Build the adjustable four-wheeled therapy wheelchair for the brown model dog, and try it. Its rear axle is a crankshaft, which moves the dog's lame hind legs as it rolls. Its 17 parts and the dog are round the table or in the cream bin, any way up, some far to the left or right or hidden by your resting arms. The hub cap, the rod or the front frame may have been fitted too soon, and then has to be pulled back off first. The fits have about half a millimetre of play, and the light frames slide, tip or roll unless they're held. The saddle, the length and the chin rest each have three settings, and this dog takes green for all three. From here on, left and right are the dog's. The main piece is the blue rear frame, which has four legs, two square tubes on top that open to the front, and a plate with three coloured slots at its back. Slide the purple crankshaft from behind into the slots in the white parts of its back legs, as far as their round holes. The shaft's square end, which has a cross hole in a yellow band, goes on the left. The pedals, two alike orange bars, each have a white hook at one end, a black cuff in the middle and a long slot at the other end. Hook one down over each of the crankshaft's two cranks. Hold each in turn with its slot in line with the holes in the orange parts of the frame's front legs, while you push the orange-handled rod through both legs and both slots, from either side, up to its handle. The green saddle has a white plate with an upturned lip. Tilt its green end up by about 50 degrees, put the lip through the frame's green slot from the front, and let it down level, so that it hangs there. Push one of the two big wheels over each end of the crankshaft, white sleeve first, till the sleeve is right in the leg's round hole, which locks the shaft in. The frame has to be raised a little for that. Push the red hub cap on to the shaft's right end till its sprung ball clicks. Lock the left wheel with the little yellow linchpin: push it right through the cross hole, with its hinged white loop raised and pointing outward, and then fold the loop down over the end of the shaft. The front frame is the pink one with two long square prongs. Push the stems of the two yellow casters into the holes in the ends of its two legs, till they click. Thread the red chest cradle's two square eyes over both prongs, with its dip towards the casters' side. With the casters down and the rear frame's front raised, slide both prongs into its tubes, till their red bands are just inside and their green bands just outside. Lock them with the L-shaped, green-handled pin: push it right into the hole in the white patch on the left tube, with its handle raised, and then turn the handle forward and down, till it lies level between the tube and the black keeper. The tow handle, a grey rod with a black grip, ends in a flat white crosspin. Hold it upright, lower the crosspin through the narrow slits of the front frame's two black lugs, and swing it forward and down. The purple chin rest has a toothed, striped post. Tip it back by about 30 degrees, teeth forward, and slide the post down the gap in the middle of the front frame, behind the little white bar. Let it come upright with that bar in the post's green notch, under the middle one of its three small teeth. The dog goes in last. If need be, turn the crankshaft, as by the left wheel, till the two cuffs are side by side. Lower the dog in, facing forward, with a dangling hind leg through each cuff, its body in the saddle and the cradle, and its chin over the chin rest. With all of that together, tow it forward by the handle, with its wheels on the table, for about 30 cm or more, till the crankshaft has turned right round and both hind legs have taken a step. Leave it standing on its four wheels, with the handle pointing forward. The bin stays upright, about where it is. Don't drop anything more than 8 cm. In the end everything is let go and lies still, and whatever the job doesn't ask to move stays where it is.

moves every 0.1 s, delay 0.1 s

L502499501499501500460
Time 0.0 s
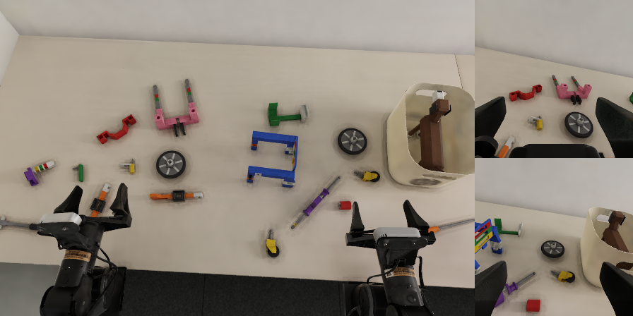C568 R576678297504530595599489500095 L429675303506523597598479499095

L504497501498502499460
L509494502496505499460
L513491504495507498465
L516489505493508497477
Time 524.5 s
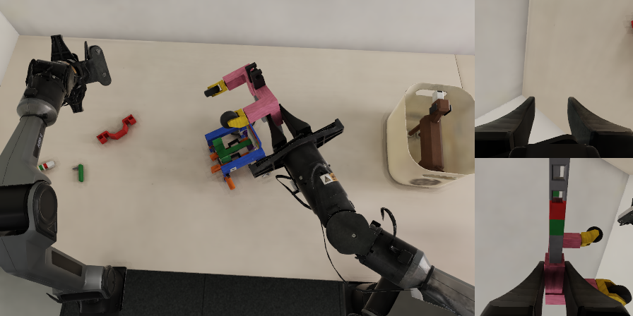C568 R514625327459506591410516459017 L402673370475583550527556421034

L500560456469476476500
L509556455468478475500
L514553456468479474500
L512551468476485481500
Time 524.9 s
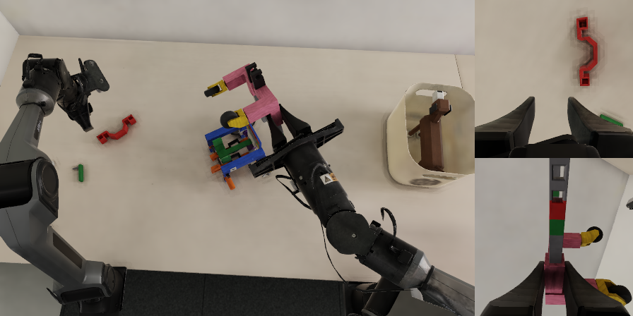C568 R514625327459506591410516459017 L404691357491599514557517419034

L508549480483491489500
L503539491491496495500
L500531493495498498500
L499519495
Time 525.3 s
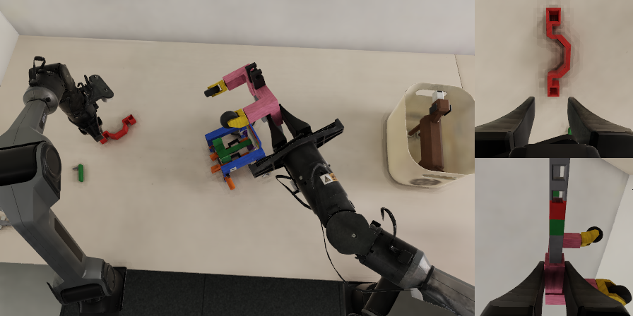C568 R514625327459506591410516459017 L406703353500600501563501422034

L499512495
L499508494
L499507494
L499507494
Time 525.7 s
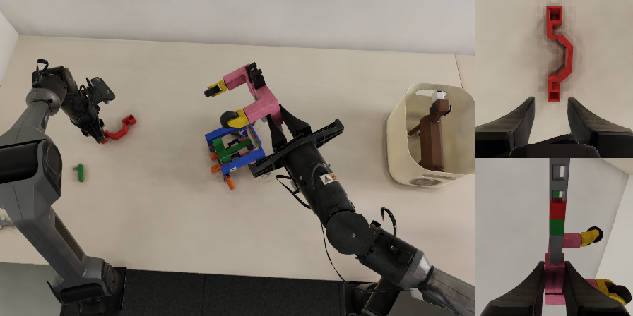C568 R514625327459506591410516459017 L406704353500600501563501423034

L499507494
L499506494
L499504496
L499502498
hold
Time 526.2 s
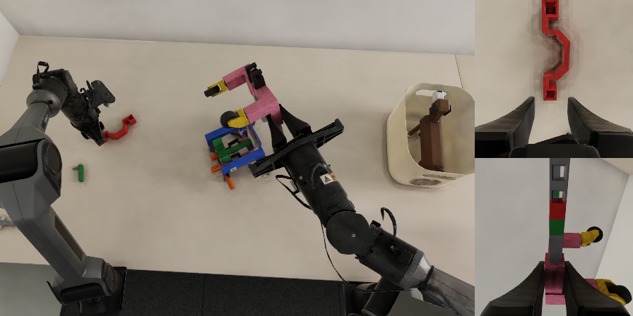C568 R514625327459506591410516459017 L405705352500600499564499423034

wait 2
L500505501
L501510502
L501515503500499499500
L501517503
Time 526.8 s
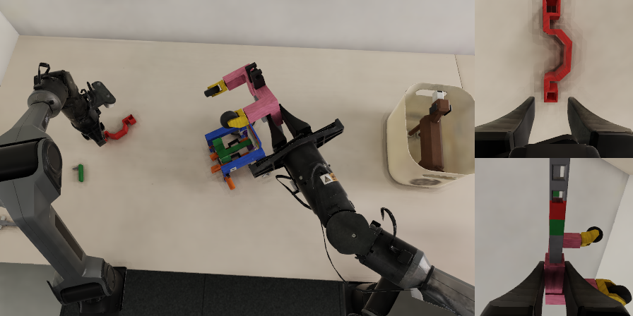C568 R514625327459506591410516459017 L405708352500600499564499423034

L501517502
L501517501
L501514501
L501510501
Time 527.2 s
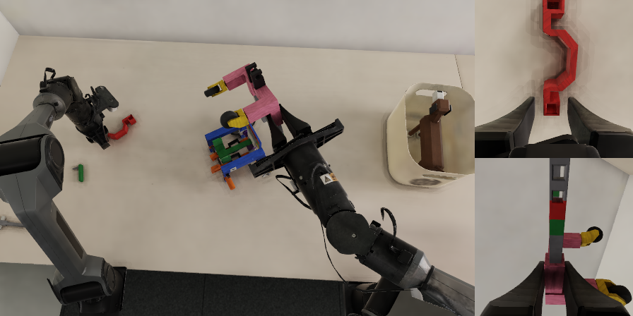C568 R514625327459506591410516459017 L405714353501600499565498424034

L501505501
L501502501
hold
hold
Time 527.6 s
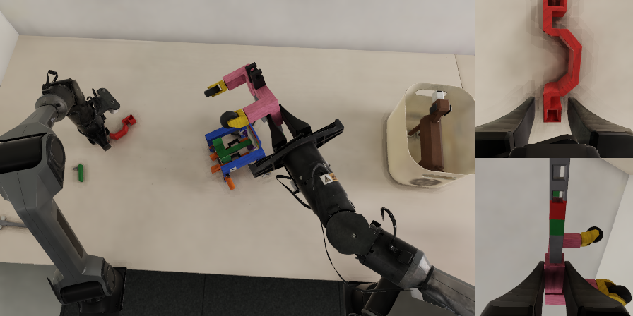C568 R514625327459506591410516459017 L405715353501600499565499424034

hold
L501500500500500500465
L501500500500500500465
L501500500500500500480
L500500500500501500484
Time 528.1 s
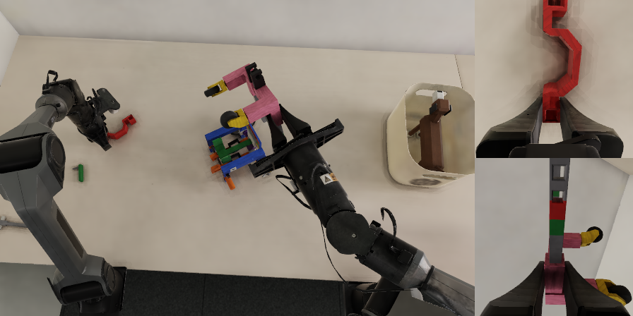C568 R514625327459506591410516459017 L405715353501600499565499424016

L500500500500500500484
L500500500500500500484
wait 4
R495499497503497496490 L500498500
R490498495505494492490 L500496500
R479498488510488483490 L500490500
R470499482515483475490 L500484500
R464502476519479469490 L499475501
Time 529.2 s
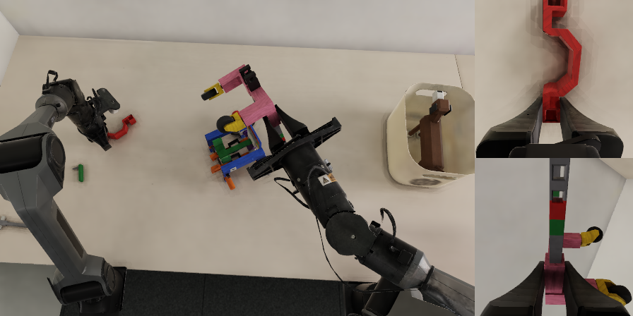C568 R510625324453504588417531454017 L406715352501600498565498424016

R463504473521477466490 L499466502
R465508471522477465490 L499459503
R467511471522477465490 L499455503
R470513470523478466490 L499460502
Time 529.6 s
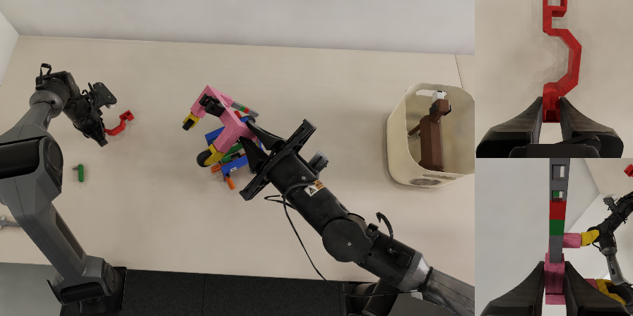C568 R498627315435507575447567448017 L406706353501600498565498424016

R473515470524478467490 L499466501
R476516470525478467490 L498477501
R479519470525478467490 L498485501
R482522471526478467490 L498490501
